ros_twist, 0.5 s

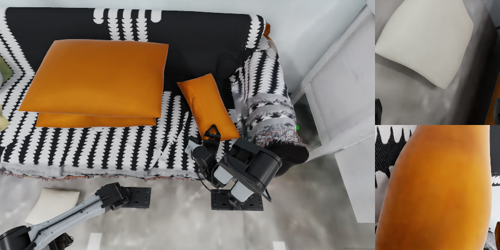R 268 -130 59, 95 -17 -26, 26 -2 96, 98. L -126 591 -215, 50 53 -69, 60 37 71, 98. Camera -93 -15 849, 46 -1 -89, 2 -100 2

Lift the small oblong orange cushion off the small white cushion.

right_twist: {linear: {x: -0.001, y: 0.002, z: -0.004}, angular: {x: -0.01, y: 0.02, z: 0.01}}
right_gripper: {position: 0.098}
left_twist: {linear: {x: 0.002, y: -0.002, z: -0.144}, angular: {x: 0.09, y: -0.31, z: 0.29}}
left_gripper: {position: 0.098}
